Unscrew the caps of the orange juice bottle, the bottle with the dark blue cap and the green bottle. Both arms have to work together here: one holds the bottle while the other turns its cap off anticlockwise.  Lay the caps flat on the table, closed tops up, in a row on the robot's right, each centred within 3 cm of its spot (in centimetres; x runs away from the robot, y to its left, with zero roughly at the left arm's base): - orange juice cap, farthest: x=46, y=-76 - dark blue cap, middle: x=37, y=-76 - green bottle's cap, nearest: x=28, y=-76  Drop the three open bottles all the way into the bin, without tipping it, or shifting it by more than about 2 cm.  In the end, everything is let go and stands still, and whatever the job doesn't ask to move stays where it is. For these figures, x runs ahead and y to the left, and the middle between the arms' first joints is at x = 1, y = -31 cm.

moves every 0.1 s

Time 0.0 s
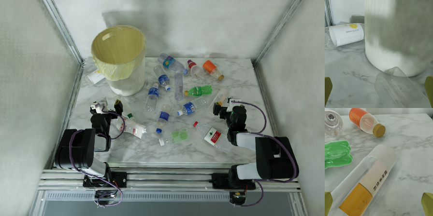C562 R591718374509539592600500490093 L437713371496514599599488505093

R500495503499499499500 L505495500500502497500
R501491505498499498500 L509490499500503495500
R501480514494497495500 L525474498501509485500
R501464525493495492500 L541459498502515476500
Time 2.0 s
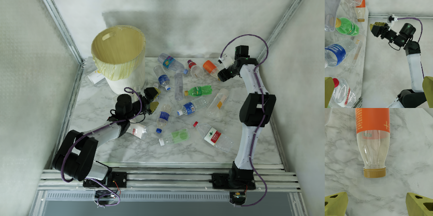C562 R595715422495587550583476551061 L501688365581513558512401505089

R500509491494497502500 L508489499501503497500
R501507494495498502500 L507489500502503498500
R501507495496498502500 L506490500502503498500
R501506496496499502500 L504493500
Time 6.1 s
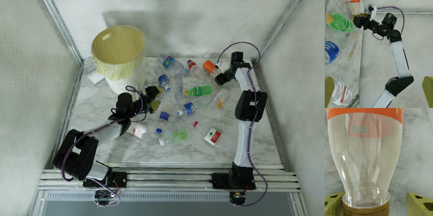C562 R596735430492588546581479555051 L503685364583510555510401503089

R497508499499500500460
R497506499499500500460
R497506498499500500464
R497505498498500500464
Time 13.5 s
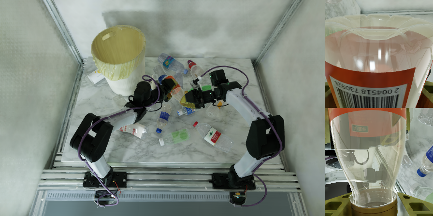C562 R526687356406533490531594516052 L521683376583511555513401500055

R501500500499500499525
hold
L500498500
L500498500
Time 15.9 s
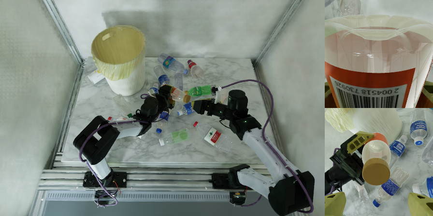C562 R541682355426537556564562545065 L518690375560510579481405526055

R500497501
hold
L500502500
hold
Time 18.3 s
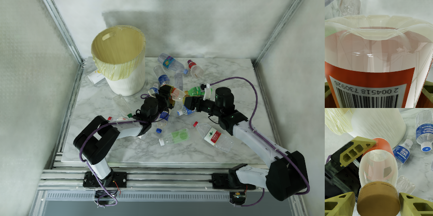C562 R531685362426536556565561546042 L518690375560510579481405526055

R500501501499500500460
R499500499500499501464
R499500499500499501464
R500500499500499501464
R500500499509495494490
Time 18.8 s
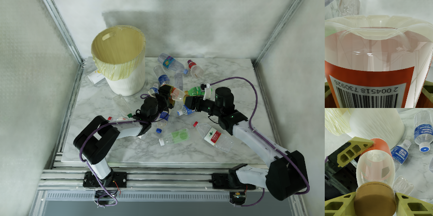C562 R531686362426537557565561545038 L518690375560510580481405526055

R500500499519491487490
R499500499535483475490
R499500499548477466490
R500500499559473459490
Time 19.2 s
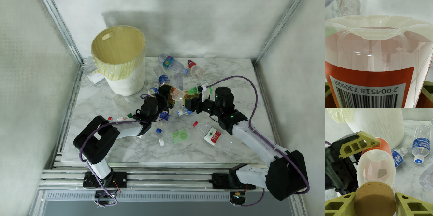C562 R531685362426536557567531568038 L518690376560510580481405526055

R500499498565470455490
R500499498568469452490
R500499498570468451490
R501499498569469452490
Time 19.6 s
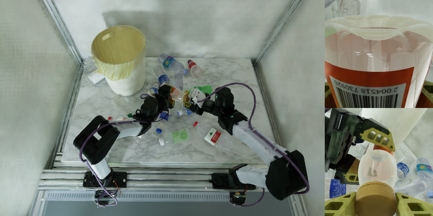C562 R530685361425534556541458581038 L518690376560510580481405526055

R501499498567469453490
R505497495549478466490
R509495491531486479490
R520491484516492488490
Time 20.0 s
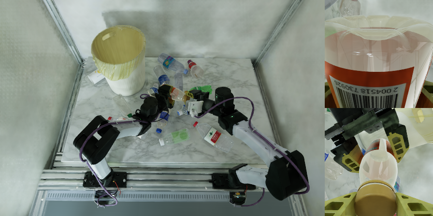C562 R530686360424534555506419559038 L517690376559510580481405526055

R531487476508496494490
R550492484495507496490 L499493501499500501490
R562506492481516497490 L497485502
R570527505465525497490 L491461507498498501490
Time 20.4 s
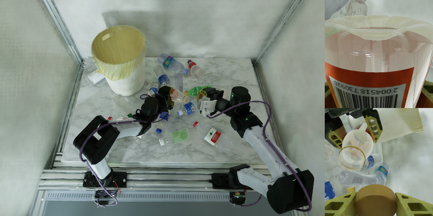C562 R546678361432534564511418556038 L517694376559517579485406531055

R573533512457531500490 L485434513498496500490
R574536514454536502490 L479407518499494498490
R575542514452539503490 L474401518498493499490
R577544511452542504490 L470415517494493501490
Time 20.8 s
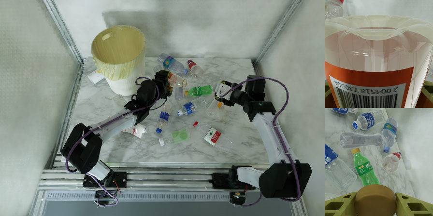C562 R570682372455556569537441572038 L513667382555515582483406529055

R578542510453544504490 L467431516490493503490
R578540507454545505490 L459443519487491504490
R578539506455546505490 L453446521487490504490
R577540502456546504490 L445455526487487502490
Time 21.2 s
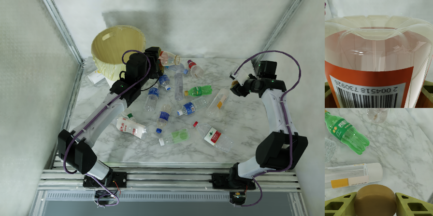C562 R595689385480577560571469564038 L500642391545520587482407531055

R575540499456546504490 L442470530486486502490
R571547495456545504490 L438490534484485502490
R568553491456545504490 L435498535485484501490
R554568480457539504490 L432504535488484499490
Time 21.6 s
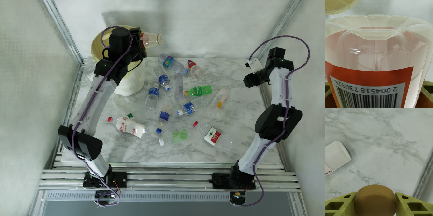C562 R620700397499592539593487534038 L480635405529531591480409537055

R541578473459533503490 L431506535490484498490
R524584464463524503490 L433506534493484497490
R514583464468517503490 L436505534495484496490
R507567466476511502490 L447503528496486496490
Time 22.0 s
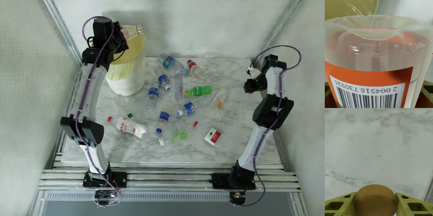C562 R628724396502599515599496514038 L457639418513539591474412541055

R504555469481508502490 L454500524498488496490
R503541473485505501490 L468497515499491496490
R503533477489503500490 L477495509500493496490
R502527477489502501490 L487493504501495496490
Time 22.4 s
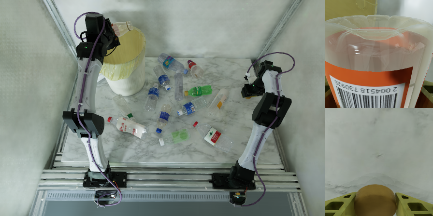C562 R629733395501600509599498510038 L448641424506541591471414541055

R501524476489502501490 L492491502502496497490
R502518477490502501490 L494492501502497497534
R501517476489502501490 L494491501502497497534
R501516474488502501490 L494491501502497497527
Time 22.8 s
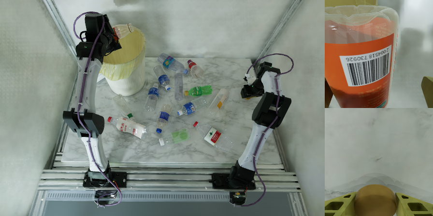C562 R629735395502600510599497510038 L448641424506542591470414541087

R501515475488502501490 L494491501502497497500
R500515474488501501490 L494494501502497497500
R500515474488501502490 L496498501501498498500
R500514477489501502490 L498500501
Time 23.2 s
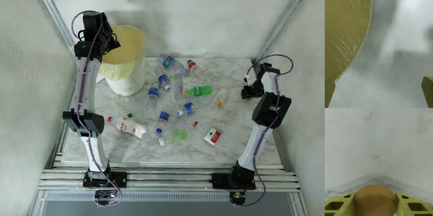C562 R630737394502600507600497509038 L446639424505540592468414539087

R499510480491501502490
R497505484493500501490
R496501489495500501490
R497498495
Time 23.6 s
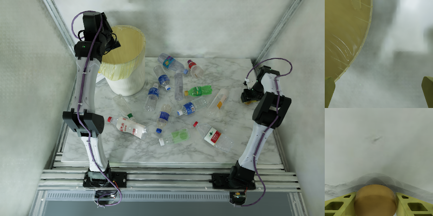C562 R630739389501600500600499508038 L446639424505540592467414539087

R498497499
R499497502
R499497503
R500497504
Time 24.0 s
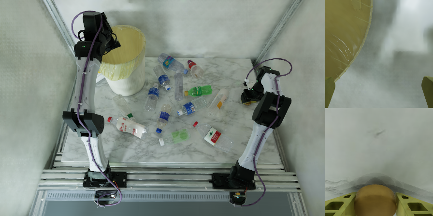C562 R630739388501600499600499508038 L446639424505540592467414539087

R500497504
R500497504
R500498504
R500498503
R500499502
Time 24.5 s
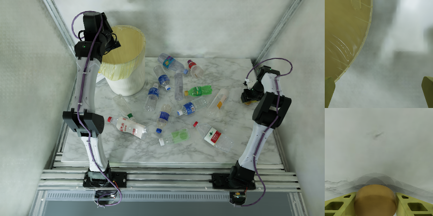C562 R630739389501600499600499508038 L446639424505540592467414539087

hold
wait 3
R500500501501500500520 L506499494499502502500
R500500501501500500520 L512498488498504504500
R500491501502500500518 L527495471496511509500
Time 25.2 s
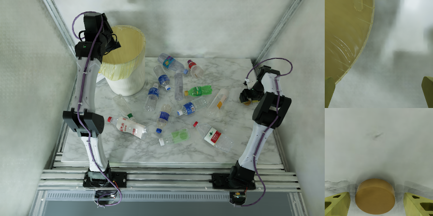C562 R630739389501600499600499508056 L447641424505541591468414541087

R499482500503501499500 L542490454495517514500
R498456500507502498500 L556483437494523519500
R498432499511503497500 L561477427495526521500
R495406496516504495500 L559485424494528524500
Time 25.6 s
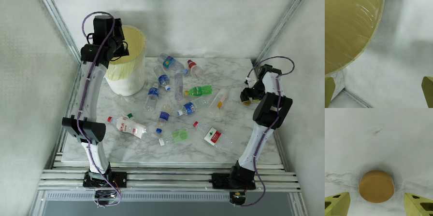C562 R630732388502600502600498506056 L465637410517546587491412548087

R493391494519505494500 L555500424491529527500
R481395482524508495500 L551520427488531531500
R470408471526510496500 L547535429487533535500
R458436460527511499500 L539550434486534538500
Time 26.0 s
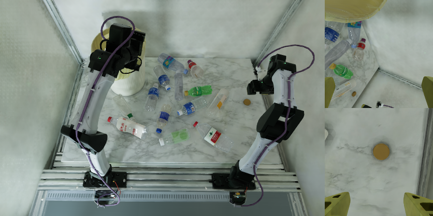C562 R624702380509597521600492497056 L485641390531558575530419550087

R456454465530511500500 L532557437487535540500
R459471472532512503500 L522563444489536540500
R461478478533512505500 L515566449490536539500
R462479482534511507500 L510567454491537537494
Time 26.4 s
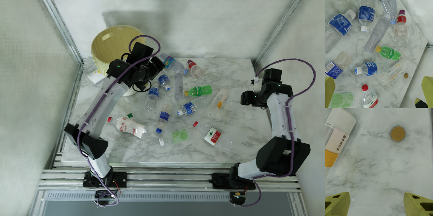C562 R610696363511591540599495485056 L498665375531578554573444540086

R461477483534510509500 L508565458491537535494
R466476487532508509500 L508565459491539533495
R471478490529507510500 L508566461491540532500
R480481498523505508500 L509569463490541531500
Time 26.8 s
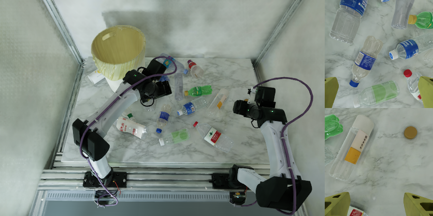C562 R599693354509580559597506477056 L503686363524590536595471510081

R485484502518504507500 L510571467489541530500
R492486507514502504500 L508564473489536527500
R495488508512501503500 L505554477491532523500
R497488508511500501500 L501536482494524517500
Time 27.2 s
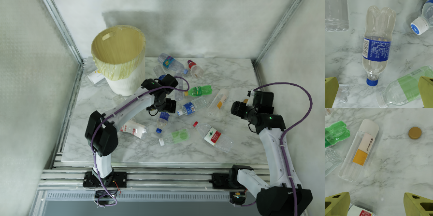C562 R597693353508577563596511474056 L507707354512597520597492478080

R497488508510500501500 L498524486495518513500
R497488508510499500500 L496513490497511509500
R497488508510499500500 L494509492497507507500
R498489507509499500500 L494506493498504507500
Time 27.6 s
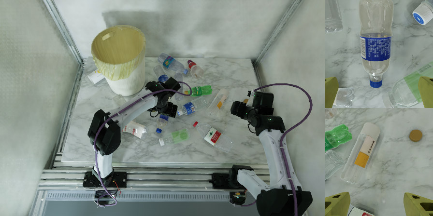C562 R596691353507575566596513475056 L508710353510598518595496469080

R499491507507499500500 L494505492498503506500
R500494506504500500500 L493505492497503506500
R499497504 L493505492497503506500
L494505492497502506500
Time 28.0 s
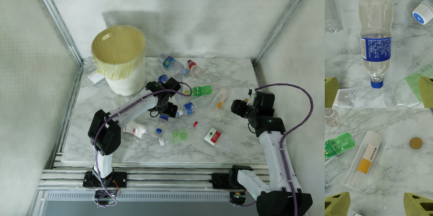C562 R596689355508571570596514476056 L508710353509598518594497467080

L494505493497501505500
L495503494497500504500
L495500495498500502500
L496499497
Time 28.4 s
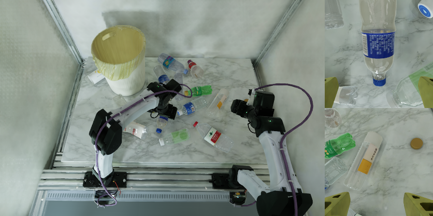C562 R596689355507571570596514476056 L507712351506598516594500466080

L498499499
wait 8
L501498500
L501498500
L501498500
L501498501
L501498501
L501507501
L502516502500499500500
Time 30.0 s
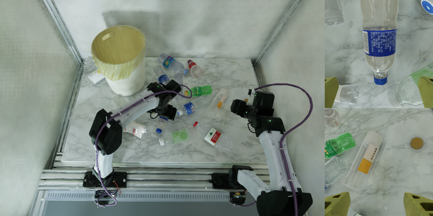C562 R596690355507572569596514476056 L506713350504599515594501466080

L503536505501498500500
L506551511502497498500
L508559515503497498500
L511559519503498497500
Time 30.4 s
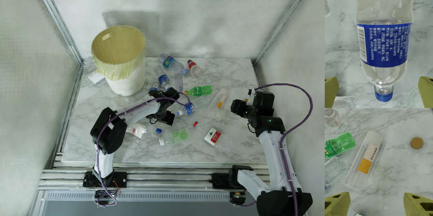C562 R596690355507572569596514476056 L505727349502599512594502466080

L512546520504498497500
L511533518504498497500
L509518515504498497500
L507512512503498497500
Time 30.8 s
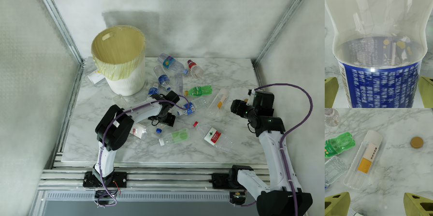C562 R596690355507572569596514475056 L507735352504599515594501467080

L504511508
L502511506
L501510505
L502510505
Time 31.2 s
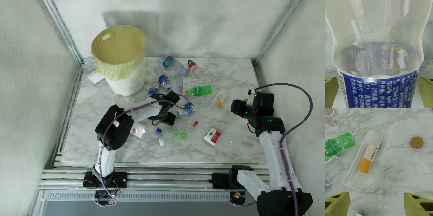C562 R596690355507572569596514475056 L507736353505599516594500467080

L501509503500499500460
L501507502500499500460
L501503501500499500460
L501502501500500500460
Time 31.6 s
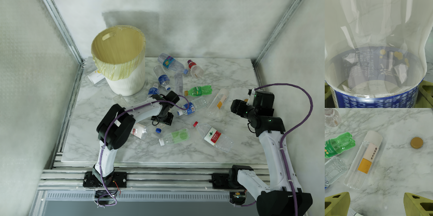C562 R596690355507572569596514476056 L508737353505599516594500467053

L501502501500500500460
L501502501500500500460
L500493501
L501485501
R494499500502497502500 L500461500500498500490
R487498500503495504500 L499438499501497499490
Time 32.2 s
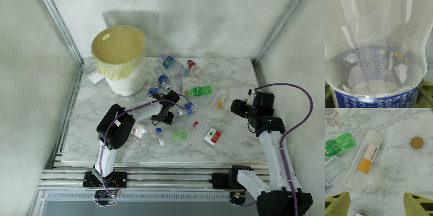C562 R595690355507572569596514476056 L508734354505599516595500467053

R468495499506488510500 L495418494502486493490
R452492498510483516500 L489407486503476488490
R438489497512478521500 L494412491502461481490
R432488498513475524500 L506423502502451474490
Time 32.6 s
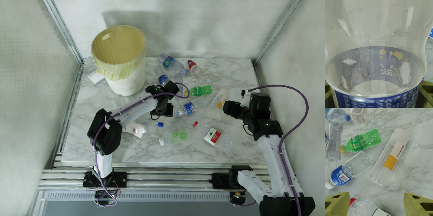C562 R582688354485567573596528494056 L508713356511597523599491491053

R428487500512473525500 L519443514498445468490
R427485500512471526500 L525458518495443465490
R429483499511471525500 L531460523494444462490
R432482499511471524500 L537459530495445459490
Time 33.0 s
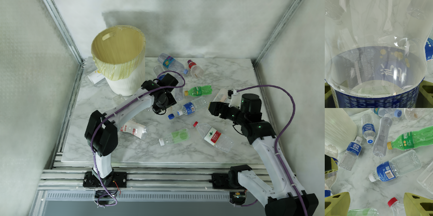C562 R560684354451554569585549522056 L513704363523593529584466543053

R441485500509475521500 L537462530495452461490
R450488499507478518500 L534467527495459465490
R464490499506483514500 L527472521496470472490
R474491499505487511500 L522473516497479478490
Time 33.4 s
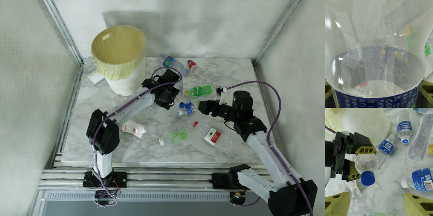C562 R546681354431542559570560539056 L519700370533588535549452573053

R485495498504492507500 L517474511500488483490
R491499497503495505500 L513475508501493488490
R494501498503496503500 L510478505502497491490
R496503498502497502500 L509479503502499492490
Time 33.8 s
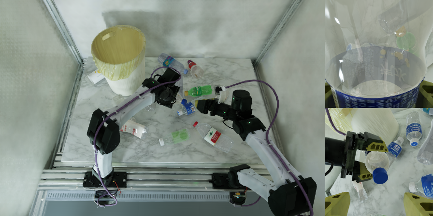C562 R544680354428538557566561543056 L520699372535586537540451577053

R497504498502497502500 L509479503503500493490
R497504498502497502500 L509479503503500493490
R497504498 L507481503503501494490
L505485502502501496490
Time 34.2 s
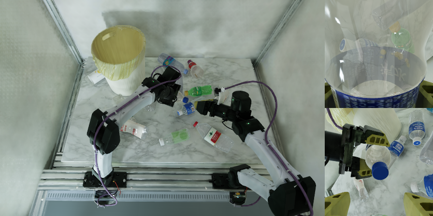C562 R543681354426537556564562545056 L522696373539584538537448577053

L502490500
L500494499
L499497499
L499498499
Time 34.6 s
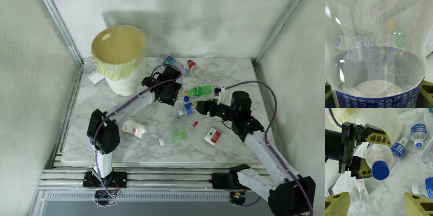C562 R543680354425535556564562546056 L523694373540583538537447577053

L498498499
L498498499
L499498499
L499498499
L499498499
L499498499
L499498499
L499499499
L499499498
L498499498
L498499499
L499499499
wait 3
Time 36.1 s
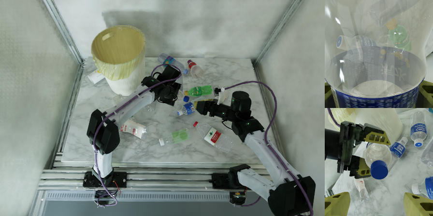C562 R543680354425535556564562546056 L523694373540583538537447577053

R493505505
R485509511
R473515520
R466517530
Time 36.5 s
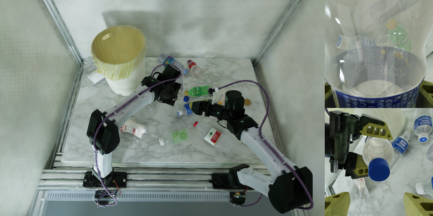C562 R537686356424539552563563546056 L523694373540583538537447577053

R473510529503504500500
R482498526506505501500
R493485520508505503500
R496480516508504503500
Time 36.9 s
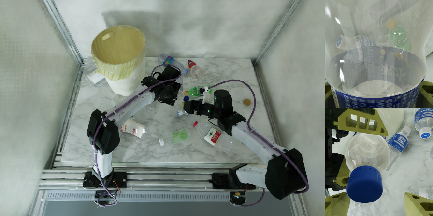C562 R531692360425541552564563544056 L523694373540583538537447577053

R498481513507504503500
R498484512506503502500
R498484511506502502500
R498485510505502502500
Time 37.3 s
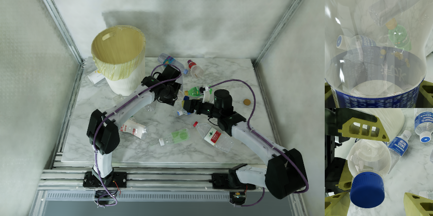C562 R531691361425539553564563544056 L523694373540583538537447577053

R498486509505502501500
R499488506504501501500
R499494503502501501460
R500499501500500500460
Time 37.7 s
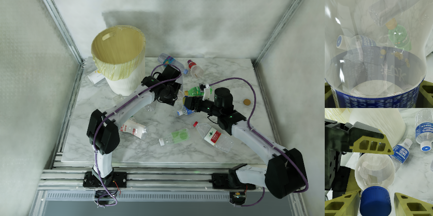C562 R530687363425536556564562546032 L523694373540583538537447577053

R500501500500500500464
R500501500500500500474
R500501500500500500475
R500501500500500500475
R500501500509495493490
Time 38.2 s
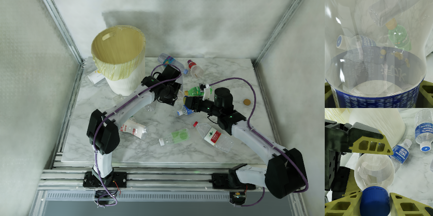C562 R530687363425536556564561546027 L523694373540583538537447577053

R500501500519491486490
R500501500535484475490
R501501499548479466490
R501500499558474459490
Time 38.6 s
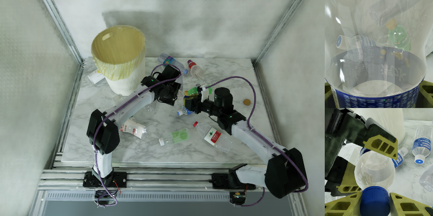C562 R530687363425535556566530569027 L523694373540583538536447577053

R501501499564472455490
R501501499567470452490
R501501499568470451490
R501501498567470452490
